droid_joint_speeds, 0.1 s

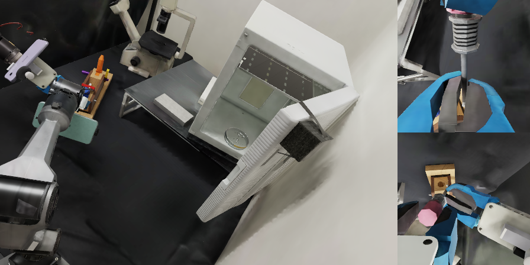R joints 37 73 -66 10 46 -44, 336 -7 215, 48 49 -73, -56 81 18, 40. L joints 0 85 -61 -59 57 -95, 375 45 147, 40 -73 -55, -83 -4 -55, 5. Camera -174 -509 867, 74 13 -66, 47 -80 37

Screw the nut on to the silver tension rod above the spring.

[-0.05, -0.01, -0.02, 0.07, 0.05, -0.20, 0.72, 0.00, 0.00, 0.00, 0.00, 0.00, 0.00, 1.00]
